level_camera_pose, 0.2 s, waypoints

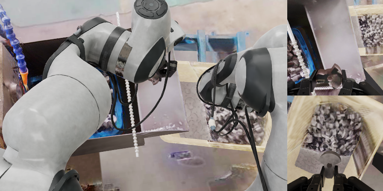R 318 1252 424, 2 100 0, 32 -1 -95, 20. L 23 975 396, 2 100 -2, 99 -3 -14, 50. Camera 1855, 0 95 33, 100 0 0
R580813356502600500532499405020 L506744349502600498599497486050

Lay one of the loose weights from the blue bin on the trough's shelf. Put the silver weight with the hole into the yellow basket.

R580823357499600500532500405000 L510750352500600500599500487009
